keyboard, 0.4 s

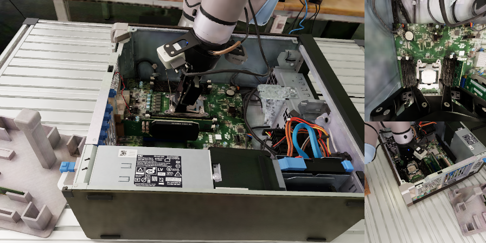R 33 450 489, -26 97 -2, 1 -2 -100, 60. Camera 492, 6 73 68, 100 -8 0

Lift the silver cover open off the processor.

> r2 s1 j4 x2
